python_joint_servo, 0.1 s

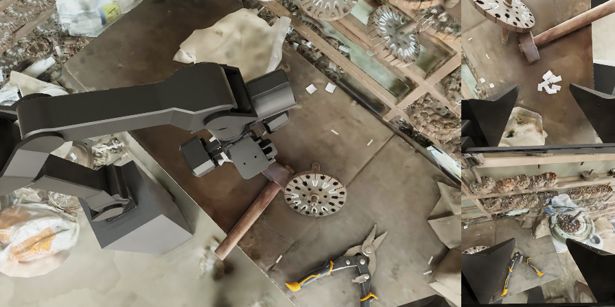R joints -1 70 73 -44 1 0, 351 -237 276, 75 -3 -66, -2 -100 2, 86. L joints -12 81 63 -61 0 79, 272 176 124, 20 -3 -98, -98 2 -20, 86. Camera 148 3 749, 15 25 -96, 86 -51 0
right.servo_j([-0.009, 1.222, 1.271, -0.773, 0.023, -0.004])
right.gripper.move(0.086)
left.servo_j([-0.209, 1.407, 1.101, -1.060, -0.007, 1.385])
left.gripper.move(0.086)

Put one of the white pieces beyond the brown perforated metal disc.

left.servo_j([-0.248, 1.437, 1.073, -1.100, -0.014, 1.587])
